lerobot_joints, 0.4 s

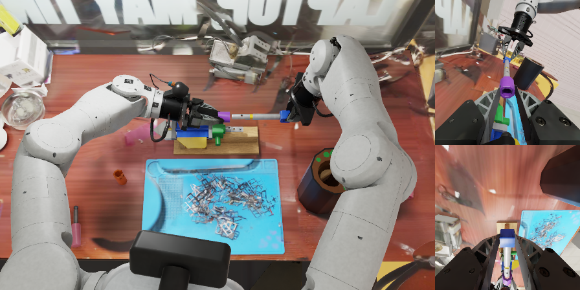R joints 10 -74 -53 -42 -119 6 -69, 553 -160 158, -6 26 -96, -98 -18 1, 26. L joints 16 -62 30 -46 -103 -8 -65, 519 23 157, 8 -97 -25, -90 -17 40, 28. Camera 0 -62 1121, 41 7 -91, 17 -98 0
{"right_j1.pos": 10.4, "right_j2.pos": -73.7, "right_j3.pos": -53.2, "right_j4.pos": -41.7, "right_j5.pos": -119.1, "right_j6.pos": 6.3, "right_j7.pos": -68.9, "right_grip.pos": 32, "left_j1.pos": 16.0, "left_j2.pos": -61.8, "left_j3.pos": 29.5, "left_j4.pos": -45.8, "left_j5.pos": -103.4, "left_j6.pos": -8.3, "left_j7.pos": -65.5, "left_grip.pos": 34}

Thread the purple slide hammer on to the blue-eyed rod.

{"right_j1.pos": 10.4, "right_j2.pos": -73.7, "right_j3.pos": -53.2, "right_j4.pos": -41.7, "right_j5.pos": -119.1, "right_j6.pos": 6.3, "right_j7.pos": -68.9, "right_grip.pos": 0, "left_j1.pos": 15.8, "left_j2.pos": -61.5, "left_j3.pos": 29.6, "left_j4.pos": -46.1, "left_j5.pos": -103.4, "left_j6.pos": -8.3, "left_j7.pos": -65.3, "left_grip.pos": 0}
